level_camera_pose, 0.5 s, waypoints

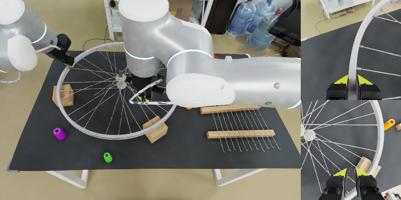R -1 537 370, 1 100 6, 92 1 -39, 15. L -380 639 642, 13 94 32, 93 0 -38, 14. Camera 722, 3 83 56, 100 -4 0
R500634343501600506592501461015 L405660411513594532593500462014

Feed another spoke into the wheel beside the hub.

R518640335501600507597501474020 L405660411513594532593500463000
